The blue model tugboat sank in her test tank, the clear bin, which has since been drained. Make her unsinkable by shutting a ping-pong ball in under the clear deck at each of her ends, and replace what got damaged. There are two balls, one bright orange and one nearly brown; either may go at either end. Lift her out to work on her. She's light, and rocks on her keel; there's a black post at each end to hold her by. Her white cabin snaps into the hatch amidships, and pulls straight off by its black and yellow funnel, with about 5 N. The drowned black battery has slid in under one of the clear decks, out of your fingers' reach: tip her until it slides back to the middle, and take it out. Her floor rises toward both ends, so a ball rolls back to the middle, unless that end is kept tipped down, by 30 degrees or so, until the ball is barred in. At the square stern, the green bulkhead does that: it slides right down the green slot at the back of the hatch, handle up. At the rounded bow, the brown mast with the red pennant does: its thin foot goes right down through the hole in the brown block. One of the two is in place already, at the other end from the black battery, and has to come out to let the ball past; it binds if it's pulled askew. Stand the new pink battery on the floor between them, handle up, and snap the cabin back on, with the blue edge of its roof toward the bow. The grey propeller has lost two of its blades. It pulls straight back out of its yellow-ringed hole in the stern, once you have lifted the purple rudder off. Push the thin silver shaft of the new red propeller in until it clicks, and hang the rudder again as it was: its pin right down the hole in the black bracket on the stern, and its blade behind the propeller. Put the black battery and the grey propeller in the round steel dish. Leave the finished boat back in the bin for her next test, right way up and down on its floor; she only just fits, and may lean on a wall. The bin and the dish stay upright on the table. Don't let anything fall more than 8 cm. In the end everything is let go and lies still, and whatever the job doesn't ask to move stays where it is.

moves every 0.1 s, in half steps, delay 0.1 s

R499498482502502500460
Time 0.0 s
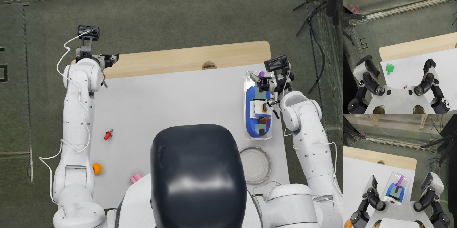C581 R585863347471556577594503533120e616813221 L438859356504583556600500493120e431815243

R500496464504506502460
R500498442504508502460
R499498430504510502460
R497498422504510502460
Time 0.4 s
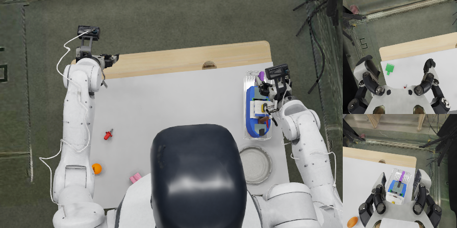C581 R585862339474553581596503529069e616811213 L438859356504583556600500493120e431815243

R497500450502506502471
R499500452502506502486
R502494440506508502500
R499498422504510504500
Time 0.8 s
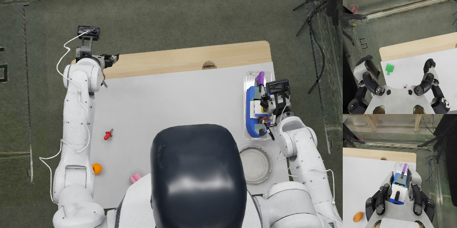C581 R585861328478550584597504524033e614808201 L438859356504583556600500493120e431815243

R502502444502508502500
R500498446502508502500
R500494436504510502500
R499498422504510502500
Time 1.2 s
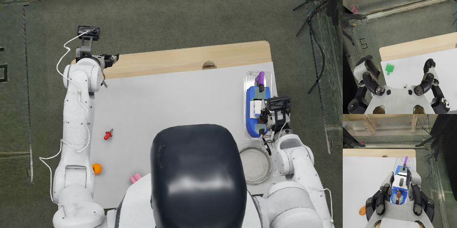C581 R585860316482547586598505518032e611802189 L438859356504583556600500493120e431815243

R502500444502508502500
R502506446502508502500
R502506438506510502500
R499514422504512504500
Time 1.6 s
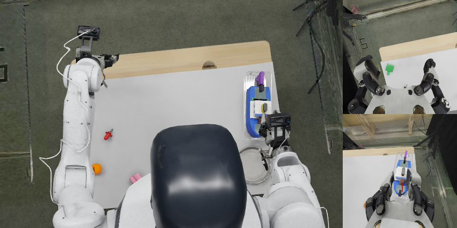C581 R585860304487543589599506512032e606796179 L438859356504583556600500493120e431815243

R499530428504512504500
R498546436504510502500
R500554442502510502500
R499538460500508502500
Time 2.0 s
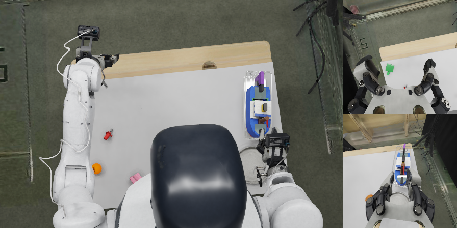C581 R585865291493539592600508505032e599791171 L438859356504583556600500493120e431815243

R500534472500506502500
R500532476502506502500
R499534478502504502500
R497526484502504502500
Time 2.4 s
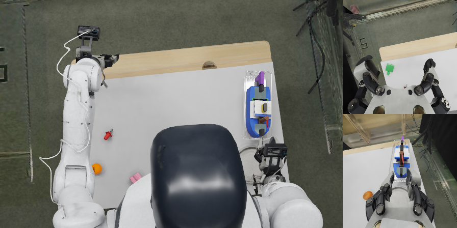C581 R585871285496538592600509500032e596792170 L438859356504583556600500493120e431815243

R499522488
R499518490502502500500
R501514492
R498514496500502502500
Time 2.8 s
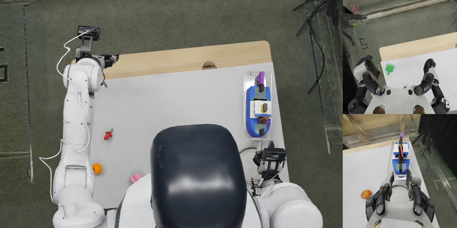C581 R585876282498536593600510498032e594794171 L438859356504583556600500493120e431815243

R498514502
R498514504502502500500
R498510502
R498506500
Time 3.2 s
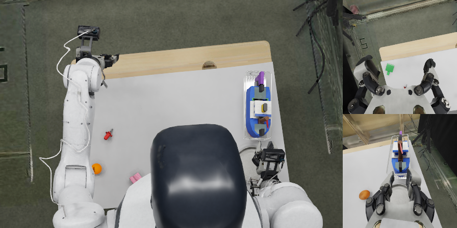C581 R585878282499536593599510497032e593796171 L438859356504583556600500493120e431815243

hold
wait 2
R499508518
R500514532
R500514536
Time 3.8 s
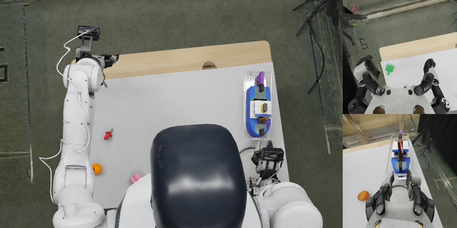C581 R585880284499536593599510497032e592797173 L438859356504583556600500493120e431815243

R499508520
R499506516
R501508516500500498500
R501506518
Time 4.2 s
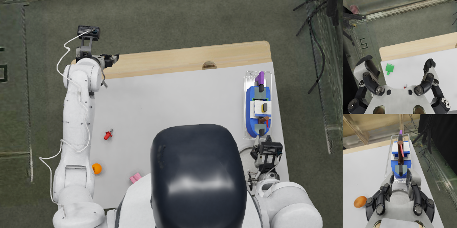C581 R584881289499535594599510497032e592801175 L438859356504583556600500493120e431815243

R499506516
R499506514
R499506514
R499508514
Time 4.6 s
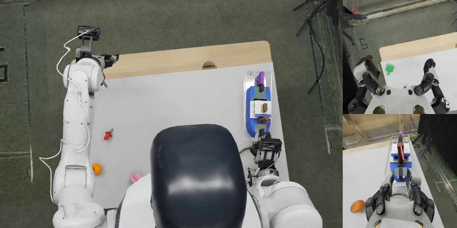C581 R584883292500535594599510497032e592803177 L438859356504583556600500493120e431815243

R499506510
R502504502
R500504498
R500504498
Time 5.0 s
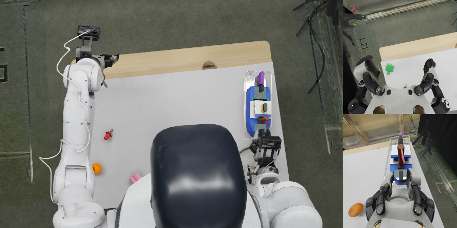C581 R584883294500535594600509497032e592805179 L438859356504583556600500493120e431815243

R500504498
R500504498
R500504498
R500504496
R500504496
R500502498
R500502498
R500504498498500498468
R500502498498500498468
R498502498500500500482
R498502498500500502491
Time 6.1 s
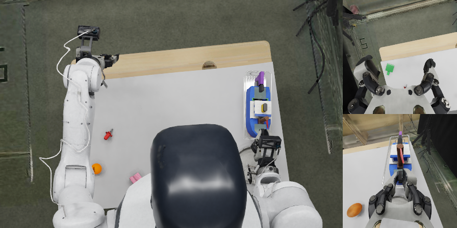C581 R585883294500535594600508497010e592805179 L438859356504583556600500493120e431815243

R498502498500500502491
R498502498500500500491
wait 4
R496494498
R494488498498500496491
R492472499499502490491
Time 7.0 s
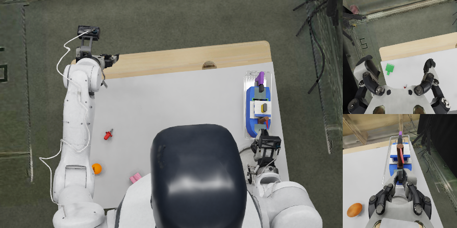C581 R584883294500535594600508496010e592805179 L438859356504583556600500493120e431815243

R490456501501502488491
R490430505505502492491
R493416508504502496491
R493414508510498499491
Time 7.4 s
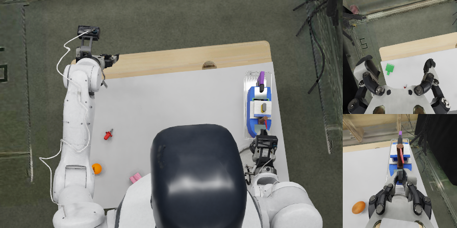C581 R583877292504537593600501495010e591801175 L438859356504583556600500493120e431815243

R493416508516496499491
R487436507526492500491
R481452509536488500491
R482470507536486500491
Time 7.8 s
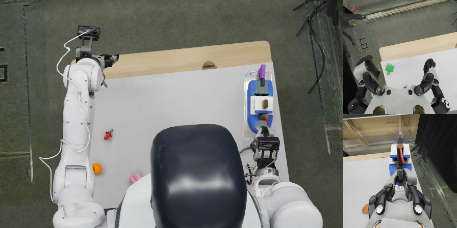C581 R580862293501524597600501499010e592797172 L438859356504583556600500493120e431815243

R479474509538486501491
R479472509538488501491
R479474509536488502491
R485478509528490502491
